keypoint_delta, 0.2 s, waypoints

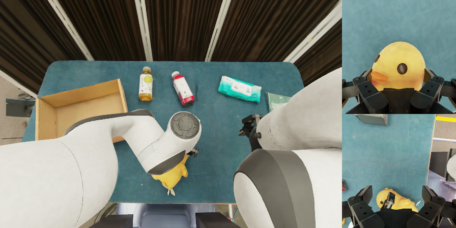R 205 451 67, 2 100 -2, 4 -2 -100, 85. L 38 688 110, 1 100 -1, 91 -1 -41, 80. Camera 757, 0 93 36, 100 0 0

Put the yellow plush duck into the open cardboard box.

L494486500462501518535499486
